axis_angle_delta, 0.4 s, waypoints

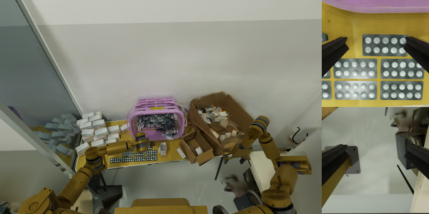R 358 -466 134, -2 0 -100, -1 -100 0, 91. L 550 125 14, 31 2 -95, 5 -100 0, 89. Camera -84 -6 1234, 65 0 -76, -1 -100 -1

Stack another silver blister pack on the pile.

left position: 0.0 -1.3 0.1; rotation: -0.70 -0.60 -0.38 0.7; gripper: 9.1
